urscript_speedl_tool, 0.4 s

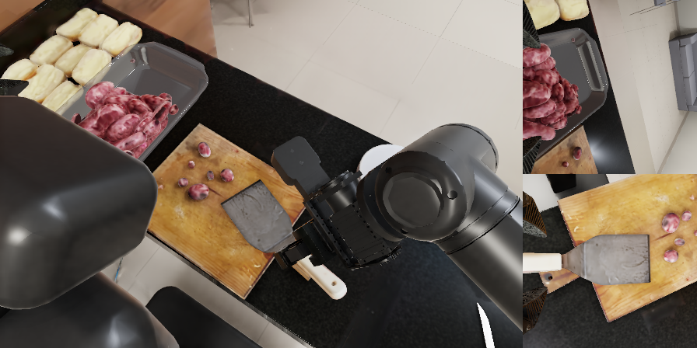R 70 610 197, -15 97 21, 83 1 56, 60. L -432 512 503, 68 58 45, 56 -2 -83, 95. Camera 763, 0 88 48, 100 0 0

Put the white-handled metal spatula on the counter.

speedl(in_tool([-0.047, -0.001, 0.057, 0.00, 0.00, -0.04]), a=5) # right
rq_move(122) # right
speedl(in_tool([0.000, 0.000, 0.000, 0.00, 0.00, 0.00]), a=5) # left
rq_move(0) # left
